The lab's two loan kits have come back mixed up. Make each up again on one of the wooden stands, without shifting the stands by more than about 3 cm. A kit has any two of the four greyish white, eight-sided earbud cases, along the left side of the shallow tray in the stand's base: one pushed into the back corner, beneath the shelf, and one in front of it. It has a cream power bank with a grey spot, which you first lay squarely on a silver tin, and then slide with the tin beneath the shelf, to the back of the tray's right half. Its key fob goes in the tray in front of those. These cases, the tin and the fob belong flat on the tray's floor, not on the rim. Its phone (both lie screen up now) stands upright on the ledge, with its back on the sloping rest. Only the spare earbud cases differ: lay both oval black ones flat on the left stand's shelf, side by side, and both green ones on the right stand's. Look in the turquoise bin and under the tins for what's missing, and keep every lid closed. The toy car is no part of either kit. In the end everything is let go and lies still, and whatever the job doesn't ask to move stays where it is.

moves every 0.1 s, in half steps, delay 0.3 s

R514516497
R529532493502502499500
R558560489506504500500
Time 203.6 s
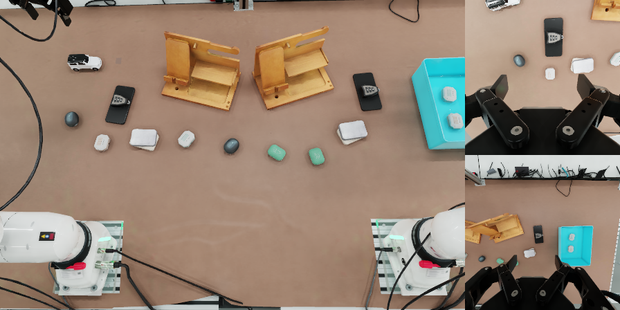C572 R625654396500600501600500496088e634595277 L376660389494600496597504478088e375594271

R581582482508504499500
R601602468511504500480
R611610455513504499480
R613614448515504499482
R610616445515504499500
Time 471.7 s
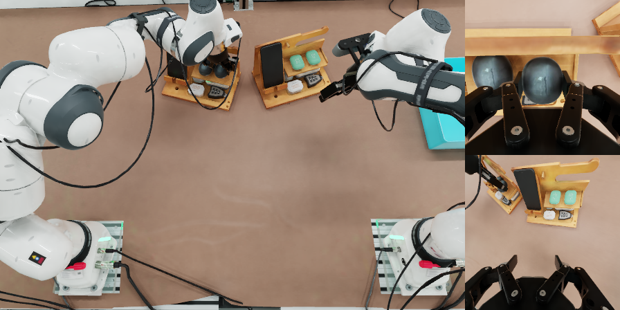C572 R568710359469595508587525542088e627592256 L482740404508599510596496472051e408627311

L496498495
L496498495
L496498495
L496498495
L496498495
L496498495
L496498495
L497498497
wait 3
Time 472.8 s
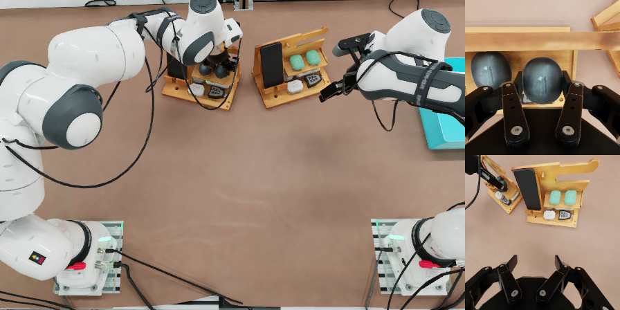C572 R568710359469595508587525542088e627592256 L483740403508599510596495472051e408626311

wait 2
L502510506
L504518511
L506526515498500501490
L508532521
L510530520
L510524522
L512516521
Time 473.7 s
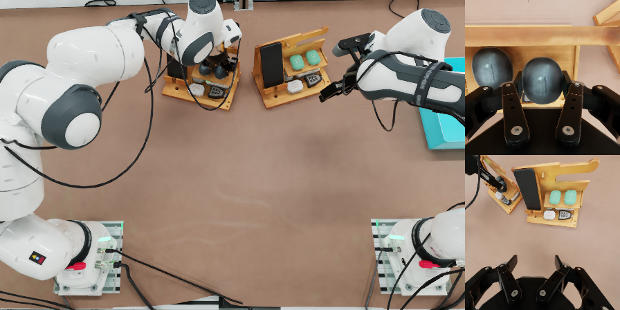C572 R568710359469595508587525542088e627592256 L482740403507599510596496472051e408626311

L512512521
L512508519
L509504514
L507500508500502500514
L503498503500502500507
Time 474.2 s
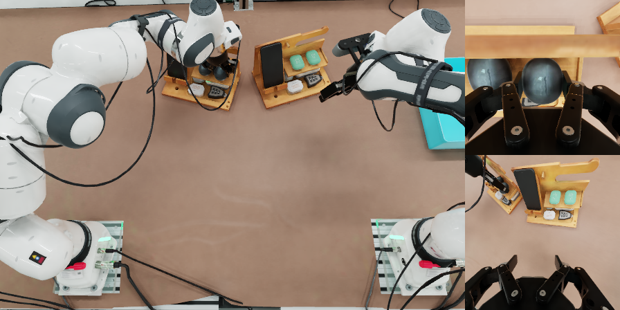C572 R568710359469595508587525542088e627592256 L482743404507599509596496473051e408629312

L502496499501502502507
L500498496
L498500494
L497500497
L493500498
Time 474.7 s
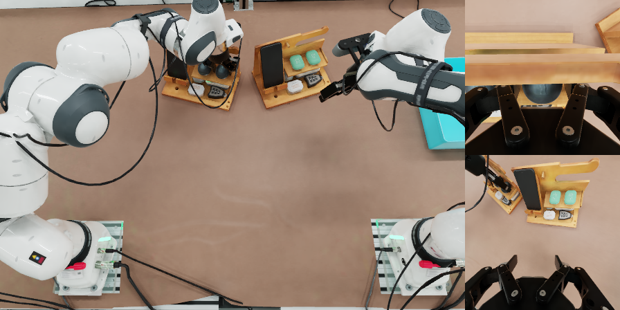C572 R568710359469595508587525542088e627592256 L483744406507599509596495473058e409631314

L493500498
L495500498
L497500497
L499500496
L499498496
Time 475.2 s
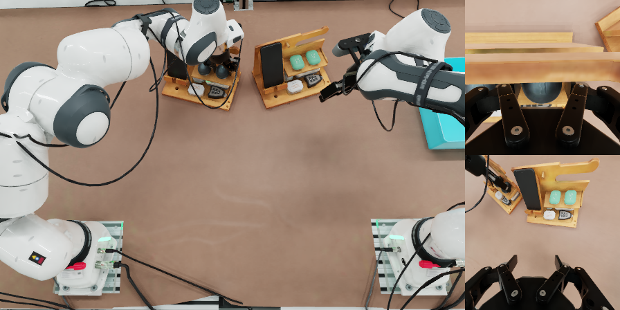C572 R568710359469595508587525542088e627592256 L483744406507599509596496472058e409630313

L495482487
L491466478
L481450445
L472436416
L451418384
L436406360
L417396350497496499500
L402394345496494500500
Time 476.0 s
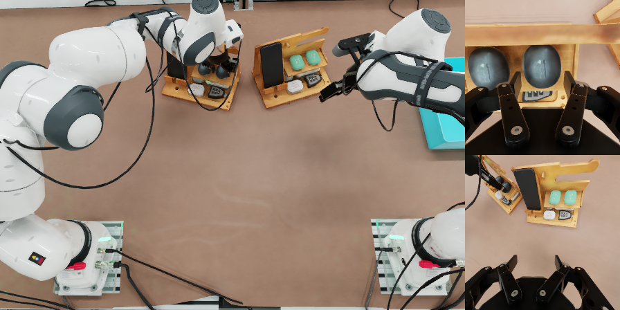C572 R568710359469595508587525542088e627592256 L482740402506599509596497471058e409626311

L392402344496494500530
L386412342496494500530
L393430348496494500530
L401442358495496498518
L424458385495498498506
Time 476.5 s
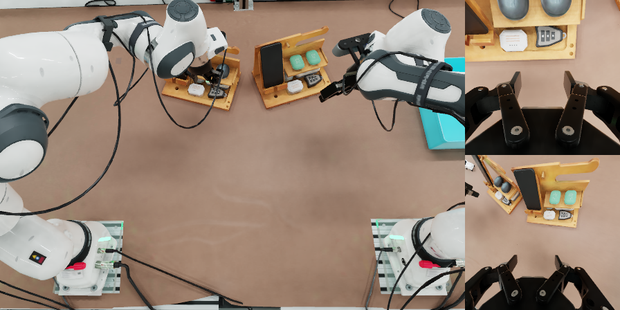C572 R568710359469595508587525542088e627592256 L467721378502600509595501470064e397604289

L442470411
L468482444
L489490466498498494500
L501496480498498494500
L508498488498498494500
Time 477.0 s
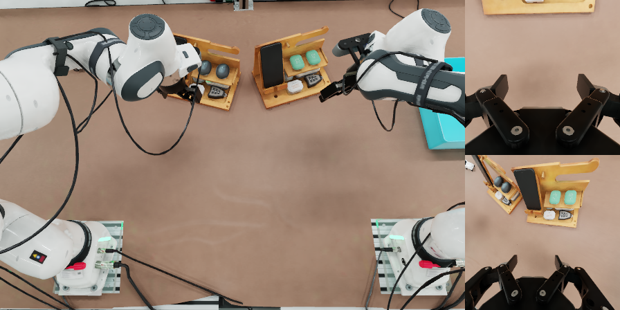C572 R568710359469595508587525542088e627592256 L451712358499600508596503471088e386594268

L510496492497498493500
L511496494497498493500
L507496495498498494500
L504496499
L502496499
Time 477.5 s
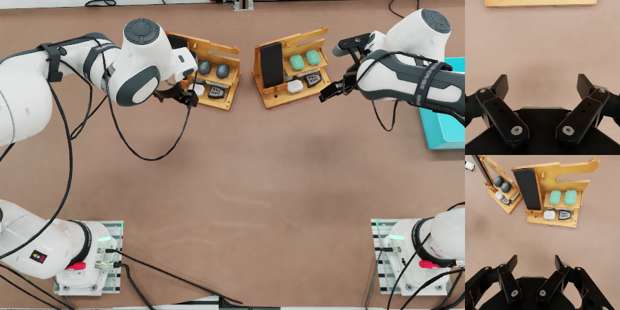C572 R568710359469595508587525542088e627592256 L450712355500600507596502471088e384593264

L502496499
hold
hold
hold
hold
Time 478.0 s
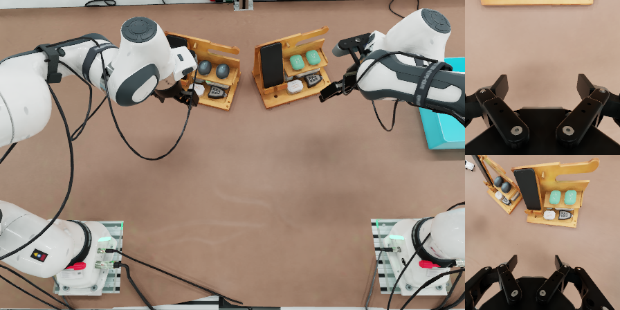C572 R568710359469595508587525542088e627592256 L450711355501600506596500472088e384593264

hold
hold
hold
hold
hold
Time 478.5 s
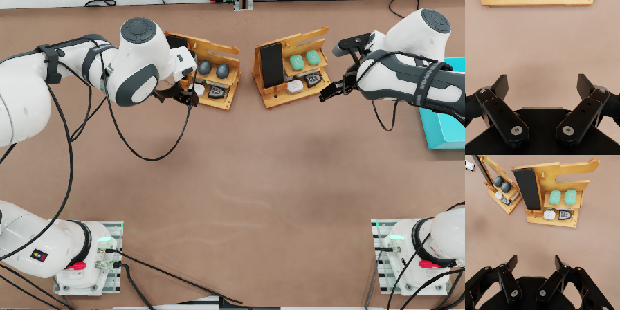C572 R568710359469595508587525542088e627592256 L450711354502600506596500472088e384593264

hold
hold
hold
hold
hold
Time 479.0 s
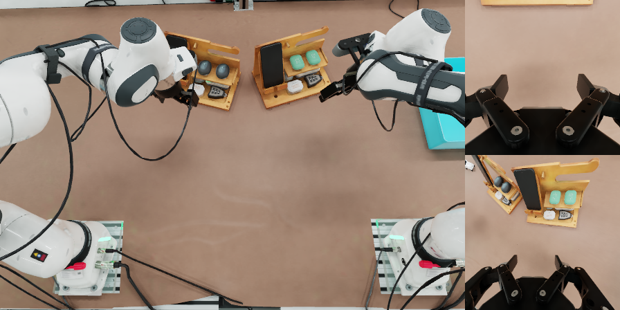C572 R568710359469595508587525542088e627592256 L450711354502600506596500472088e384593264

hold
hold
hold
hold
hold
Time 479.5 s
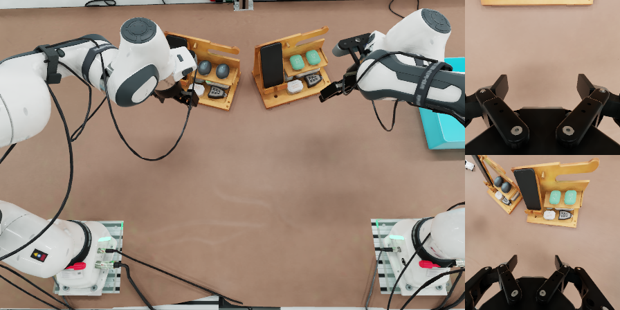C572 R568710359469595508587525542088e627592256 L450711354502600506596500472088e384593264

done
